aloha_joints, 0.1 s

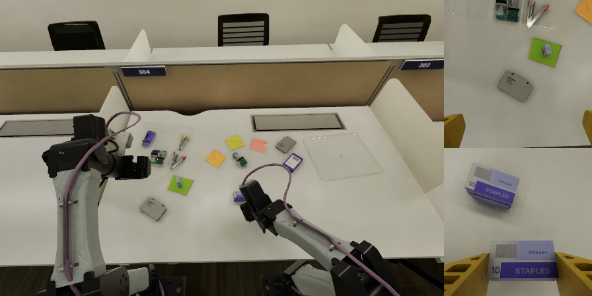R joints 31 70 34 -25 15 4, 259 -123 80, 54 2 -84, 34 -92 20, 50. L joints 12 78 98 -83 7 10, 277 271 314, 45 -2 -89, 0 -100 3, 91. Camera -82 -7 858, 62 0 -78, -2 -100 -2
[0.212, 1.358, 1.702, -1.457, 0.117, 0.177, 0.96, 0.547, 1.227, 0.602, -0.441, 0.264, 0.071, 0.53]

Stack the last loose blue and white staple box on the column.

[0.212, 1.358, 1.702, -1.457, 0.117, 0.177, 0.96, 0.657, 1.194, 0.482, -0.075, 0.422, 0.286, 0.07]
